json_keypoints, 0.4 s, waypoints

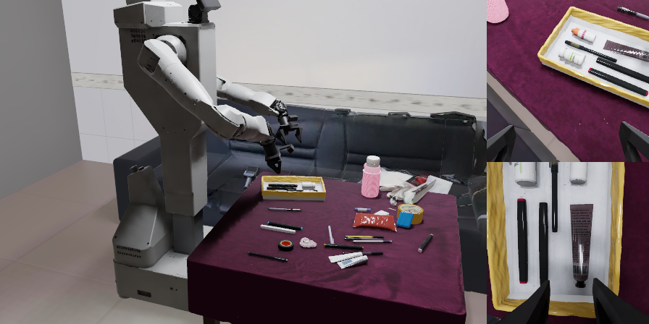R 442 81 132, 29 20 -94, 27 -96 -12, 36. L 447 359 188, 50 -57 -65, -75 -66 0, 89. Base. Head 0 60. Camera 921 -1809 880, -31 89 -34, 95 33 0
{"right": {"points": [406.5, 57.7, 243.9, 434.2, 108.0, 134.8, 449.2, 54.2, 128.3]}, "left": {"points": [387.1, 427.4, 265.7, 406.5, 322.7, 187.9, 488.5, 394.9, 187.9]}, "base": [0.0, 0.0, 0.000], "head": [0.000, 1.048]}

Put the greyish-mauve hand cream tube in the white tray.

{"right": {"points": [413.1, 54.8, 284.7, 442.9, 105.3, 176.2, 458.0, 50.9, 169.9]}, "left": {"points": [387.0, 427.3, 265.8, 406.5, 322.7, 187.9, 488.4, 394.9, 188.0]}}
